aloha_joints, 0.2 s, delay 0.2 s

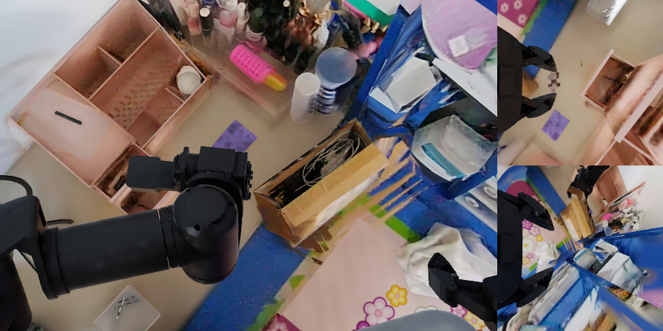R joints 29 -47 -25 -159 -123 63 -78, 265 -231 238, 56 7 -83, 16 -99 2, 92. L joints -49 32 -84 -107 157 -70 68, 361 99 13, 0 -1 -100, 99 -12 0, 56. Camera 167 61 1023, 26 0 -97, -1 -100 0
[-0.848, 0.552, -1.474, -1.870, 2.747, -1.214, 1.189, 0.61, 0.513, -0.823, -0.433, -2.769, -2.142, 1.095, -1.360, 1.00]

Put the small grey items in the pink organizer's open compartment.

[-0.978, 0.589, -1.544, -1.967, 2.709, -1.218, 1.297, 0.17, 0.513, -0.823, -0.433, -2.769, -2.142, 1.095, -1.360, 1.00]
